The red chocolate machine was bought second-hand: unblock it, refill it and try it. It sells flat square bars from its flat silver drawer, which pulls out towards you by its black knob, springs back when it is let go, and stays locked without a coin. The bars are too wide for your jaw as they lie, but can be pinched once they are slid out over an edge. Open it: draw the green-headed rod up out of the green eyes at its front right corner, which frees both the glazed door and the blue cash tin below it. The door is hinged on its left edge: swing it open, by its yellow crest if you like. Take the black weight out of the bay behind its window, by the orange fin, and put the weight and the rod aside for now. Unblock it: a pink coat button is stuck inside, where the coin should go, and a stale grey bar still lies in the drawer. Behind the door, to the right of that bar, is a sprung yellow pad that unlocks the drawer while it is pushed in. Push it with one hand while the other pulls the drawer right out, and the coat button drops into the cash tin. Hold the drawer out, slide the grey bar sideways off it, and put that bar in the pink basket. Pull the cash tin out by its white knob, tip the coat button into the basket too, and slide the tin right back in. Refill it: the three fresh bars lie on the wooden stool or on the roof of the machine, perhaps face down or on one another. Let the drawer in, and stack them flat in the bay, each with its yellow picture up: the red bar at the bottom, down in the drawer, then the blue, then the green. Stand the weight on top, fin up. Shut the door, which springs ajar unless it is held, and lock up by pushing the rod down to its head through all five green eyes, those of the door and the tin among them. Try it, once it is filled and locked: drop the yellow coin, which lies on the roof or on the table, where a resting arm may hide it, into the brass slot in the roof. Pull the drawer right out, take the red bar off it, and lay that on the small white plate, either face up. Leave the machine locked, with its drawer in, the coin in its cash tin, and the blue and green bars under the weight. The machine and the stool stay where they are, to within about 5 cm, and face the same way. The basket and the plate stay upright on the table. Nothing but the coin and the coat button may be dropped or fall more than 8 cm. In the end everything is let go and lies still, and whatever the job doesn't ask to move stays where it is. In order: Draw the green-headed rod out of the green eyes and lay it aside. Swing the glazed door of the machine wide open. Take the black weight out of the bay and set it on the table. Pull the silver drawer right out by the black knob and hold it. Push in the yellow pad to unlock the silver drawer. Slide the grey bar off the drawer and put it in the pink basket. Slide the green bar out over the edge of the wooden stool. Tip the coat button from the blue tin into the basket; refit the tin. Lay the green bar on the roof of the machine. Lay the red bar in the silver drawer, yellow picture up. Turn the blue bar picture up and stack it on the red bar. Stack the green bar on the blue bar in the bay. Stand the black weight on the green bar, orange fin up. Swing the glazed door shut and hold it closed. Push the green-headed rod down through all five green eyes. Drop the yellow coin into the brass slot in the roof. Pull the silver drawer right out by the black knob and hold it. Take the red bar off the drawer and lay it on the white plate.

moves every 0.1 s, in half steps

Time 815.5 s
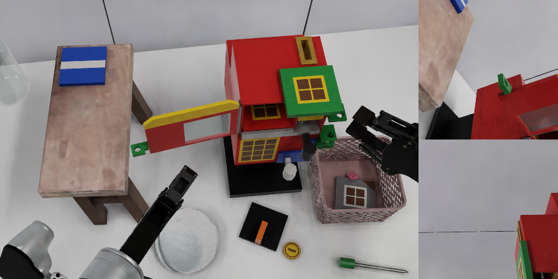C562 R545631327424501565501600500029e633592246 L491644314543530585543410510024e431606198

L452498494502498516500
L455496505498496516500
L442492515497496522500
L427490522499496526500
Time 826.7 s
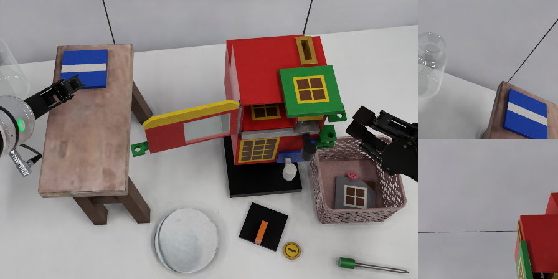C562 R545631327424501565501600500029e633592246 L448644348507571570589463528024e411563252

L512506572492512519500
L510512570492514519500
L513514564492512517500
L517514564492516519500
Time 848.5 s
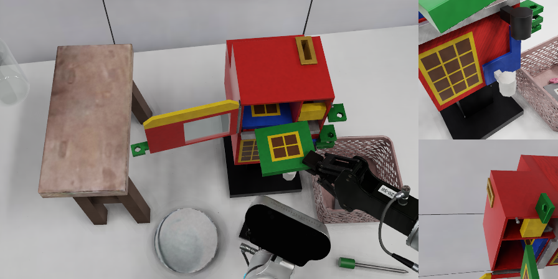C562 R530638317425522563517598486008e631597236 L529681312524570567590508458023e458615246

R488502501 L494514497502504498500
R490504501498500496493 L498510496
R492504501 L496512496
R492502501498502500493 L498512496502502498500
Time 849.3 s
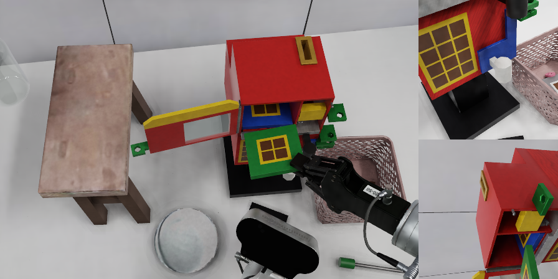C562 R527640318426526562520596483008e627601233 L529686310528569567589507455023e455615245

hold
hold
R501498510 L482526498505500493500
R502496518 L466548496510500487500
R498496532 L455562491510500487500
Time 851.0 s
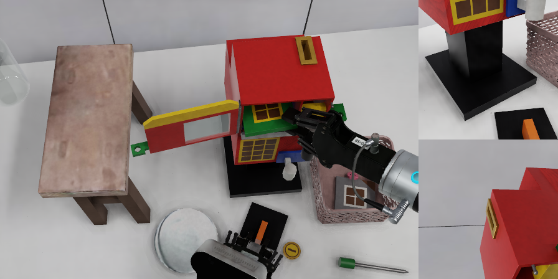C562 R526640333427527562520596483019e625601248 L521703311536559572590500456023e456619233

hold
hold
R477508491498514498500 L500498500500500500477
R453516485495528495500 L500498500500500500477
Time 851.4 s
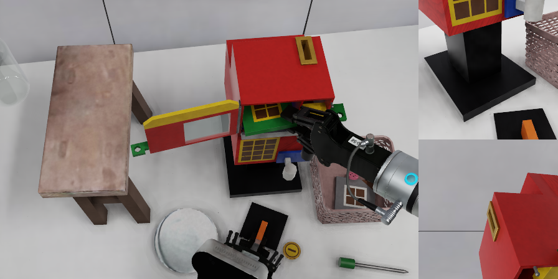C562 R526641334430528566523596484019e622605244 L522703311536559572590500455013e456619233

R444528475490532503500 L500500500500500500488
R457530487492532503500 L498500500500500500491
R481514472496520504500 L498500500500500500491
R496500449498508504500e481490439 L498500500500500500491
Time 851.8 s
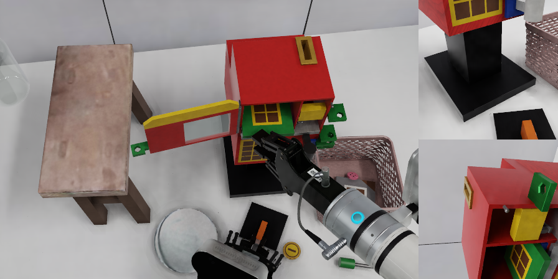C562 R517646327443531576518595474019e593618219 L522703311536559572590500456010e456619233

R510484469e514490469
R511476493
R506482521
R502496538
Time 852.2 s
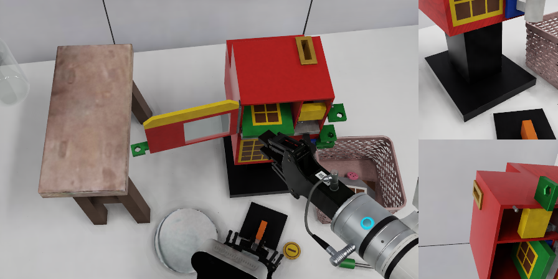C562 R519643327444532577519595475019e594618218 L522703311536559572590500456010e456619233

R497500544
R493498543
R495498528
R494498513e515500526
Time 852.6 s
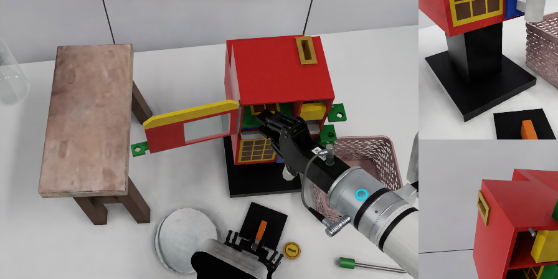C562 R518643334444531577518595474019e595619225 L522703311536559572590500456010e456619233

R514486484e532492498
R529472457502496496500
R530478463
R542492469497490490500
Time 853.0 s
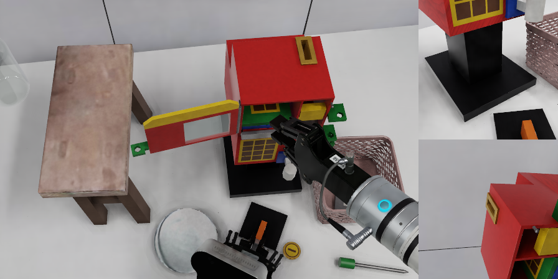C562 R523638328442532575519595475019e604615224 L522703311536559572590500456010e456619233

R554492466496482481500
R566494473497476475500
R565500477497474475500
R542500489530464451500
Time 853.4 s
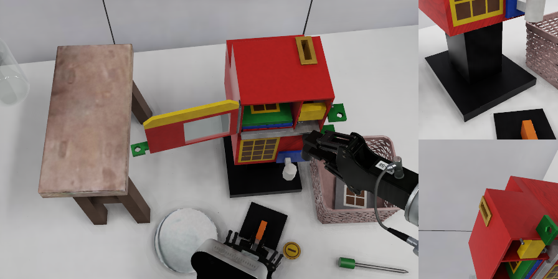C562 R534638323437542565540590481019e625603232 L522703311536559572590500456010e456619233

R516500498560456433500
R498498498569452429500
R500498502571452430500
R500496502571452430500
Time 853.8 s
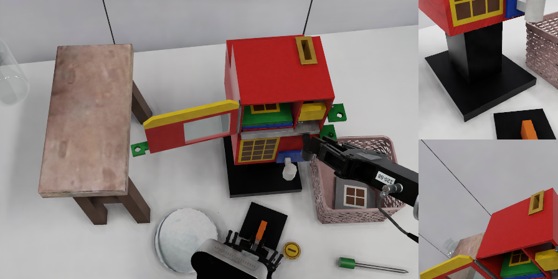C562 R534637323437543564575552540019e632595240 L522703311536559572590500456010e456619233

R502498500571452430500
R502500500571452430500
R500500500571454430500
R503510494533472445512
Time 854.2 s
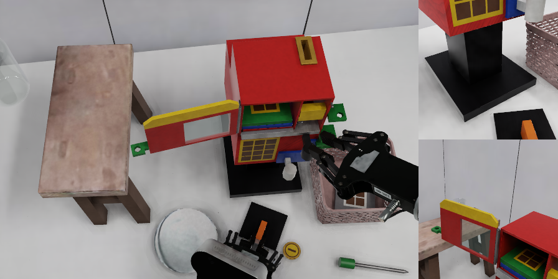C562 R535638322437544564567488574021e634589247 L522703311536559572590500456010e456619233

R505522489499490460512e498442600
R506522487488494462508 L500482500498502502491
R508522487488494462500 L500466500
R510524483488492466500 L490460503496500500491
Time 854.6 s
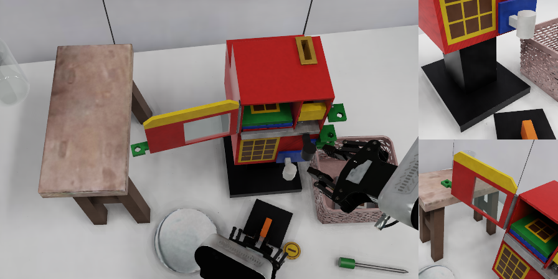C562 R536644319448563558559478577031e632579265 L523699311537559571589500454010e453618233

R510524483489492473500 L482466502496502502491
R511520489490494479500 L483472504
R509516491492494485500 L486478502
R511516493493496489500 L486482502
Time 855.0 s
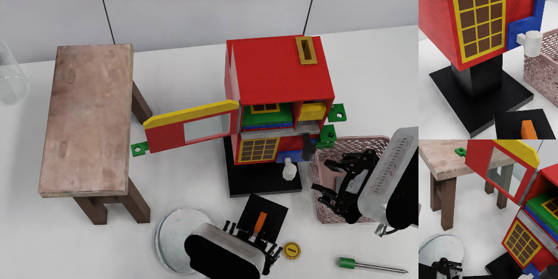C562 R538649315456575549551476582031e626572276 L520692311538561570588499453010e446616235

R513514495495498489500 L488486503498502502491
R509512495495498491500 L490488503
R506510497497496494500 L492488503e489498495
R508510497497498494500 L492490501e491500489
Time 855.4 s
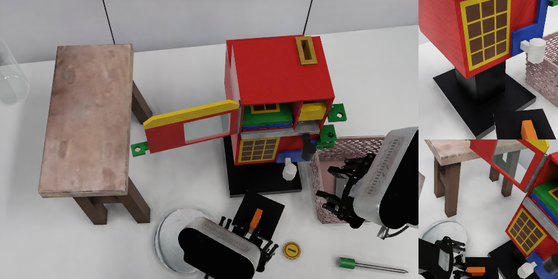C562 R540651314460579546549476584031e625569278 L518689311538562569587500452010e443614236

R509508495497498494500 L494492499
R506508497497498494500 L494492501
R506508499 L494494501500502500491
R504504500 L496496502
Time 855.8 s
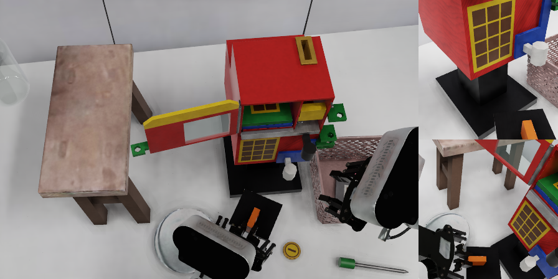C562 R541653313462581544547476585031e623568280 L517688311538562569588500452010e441614236

hold
hold
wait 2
R513516495493496493500 L502470500498494502491
R525530489485492486500 L502440498494490501491
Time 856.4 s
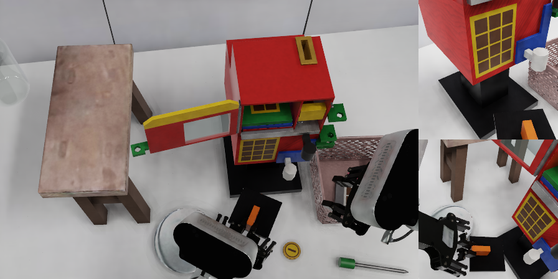C562 R543656312464584540544478587031e623566281 L517683311537563569588499453010e440613237

R529530491484492484500 L502428498494488499491
R516518498491494491500 L494458499496490502491
R521520496491492491500 L496458502496490502491
R534532486485490488500 L500442500494486501491
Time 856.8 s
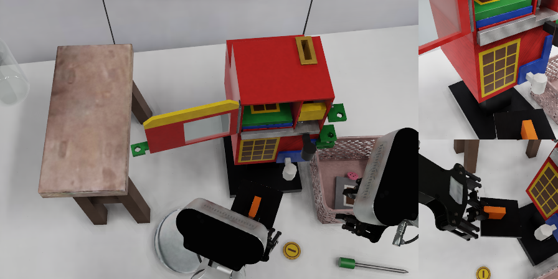C562 R549662309470591529536482592031e621561283 L517672311531565569592499460010e440612241

R540536487485490486500e498490502 L508426499496486500491e528506515
R523522495491494493500e502506498 L504454496496490500491
R526526487489494495500 L504456500496488500491
R537538478485488492500 L504442502496484502491
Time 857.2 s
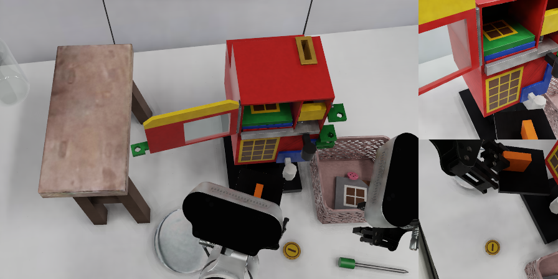C562 R556669306475595519527488596031e621560283 L517660311524567570595498469010e446612244

R547542477485488488500 L514426504496484500491
R527524491491494493500e509522491 L510452501496488500491e541488545
R524526487491492495500e514534487 L509454507498488500491e542480555
R536544470485488492500 L506440517502486504491
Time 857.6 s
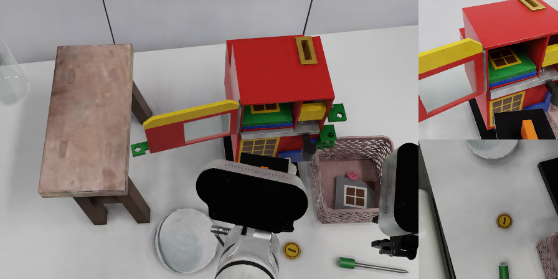C562 R563675303480598509517494598031e621563282 L518649313516569571598498480010e456610253

R546550467483488490500 L514428520502484502491
R522528482489492495500e505530491 L513454510500490502491e545472546
R505510493e510528487 L510474521506486501491e533468544
R497504494 L505478543514480504491
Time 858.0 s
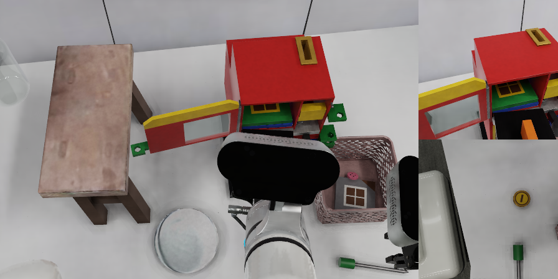C562 R568681300484599502512500599031e622567281 L520640317507567574600500491010e466606261

L511488548516478502491
R496498502 L513498546518480500491e537474524
R496498502 L500498554518484502490e521468531
R500500500 L500500500500500500491
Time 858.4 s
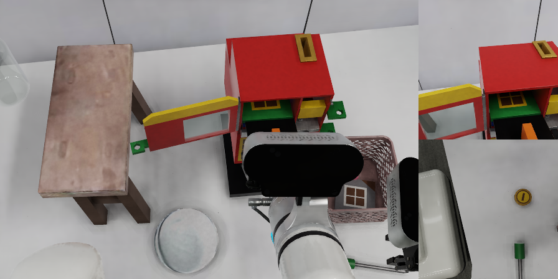C562 R568681299484599502512500599031e622567281 L523640321502563578600499499011e473603263

R500500500 L500500500500500500490
L500504500
L503500492
L500500496
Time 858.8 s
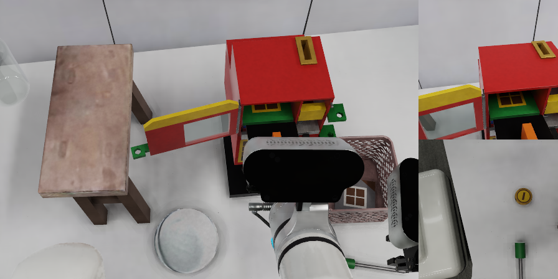C562 R569681299484599502512500599031e622567281 L523640320501563578600498500010e473603263

hold
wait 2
L498496500
L498492498
L498490498500498500491
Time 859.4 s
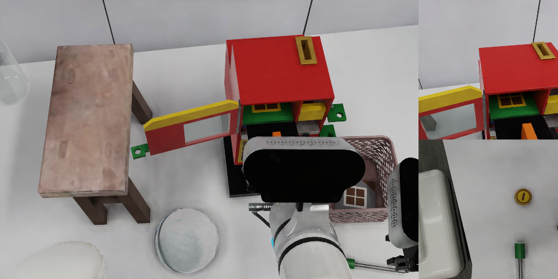C562 R568681299484599502512500599031e622567281 L523639320501563578600498500010e473603263

L498492498e503472529
L498490498e500466532
L496488502502500502491
L498494502
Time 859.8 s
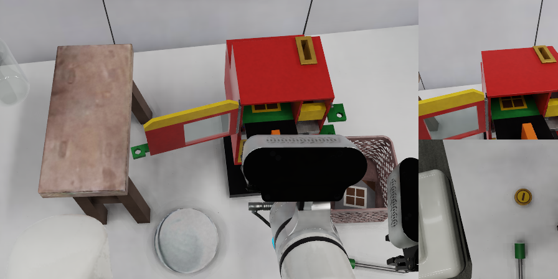C562 R568681299484599502512500599031e622567281 L522637320500562578600498501010e473598268

Le501492506
Le499492506
hold
hold
